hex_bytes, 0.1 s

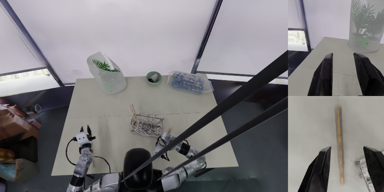R 104 1016 299, -9 100 4, -85 -9 52, 41. L -336 857 365, -28 8 96, 96 -3 28, 27. Camera 1108, 0 83 56, 100 0 0

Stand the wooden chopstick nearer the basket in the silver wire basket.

80C80D7FB8127F37D6819800800800800800800A9E
